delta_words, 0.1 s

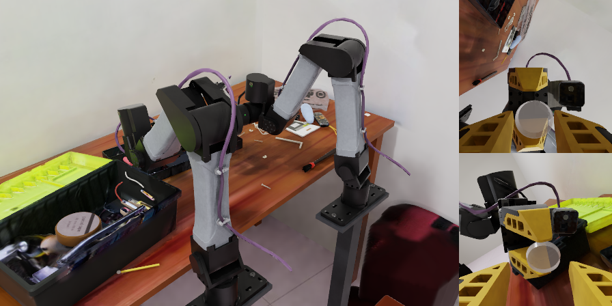R -76 543 1047, -85 -2 -53, -48 47 74, 50. L -104 544 1033, 55 12 83, -33 -88 35, 32. Camera 733, 0 51 86, 100 0 0

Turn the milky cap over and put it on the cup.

R left 16 up 2 away 1 tipaway 1 cw 1 open 1 L up 2 tipaway 0 close 4
